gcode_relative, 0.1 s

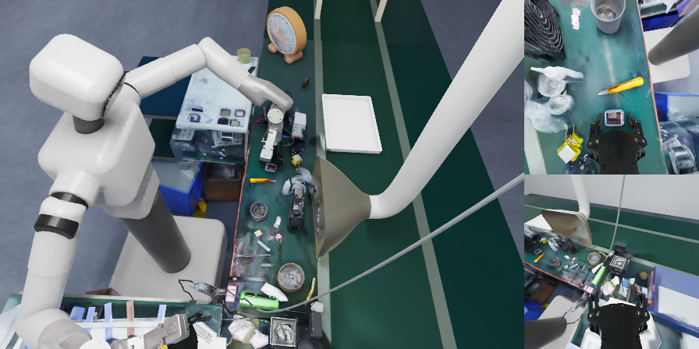R 355 -431 273, 75 31 -58, 39 -92 0, 70. L 459 258 16, -6 -31 -95, -99 15 1, 60. Camera 488 -525 1099, -5 56 -83, 100 8 0

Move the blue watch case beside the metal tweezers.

T2 G91 G1 X0.0 Y0.0 Z0.0 A0.0 B0.0 C0.0 S57.3
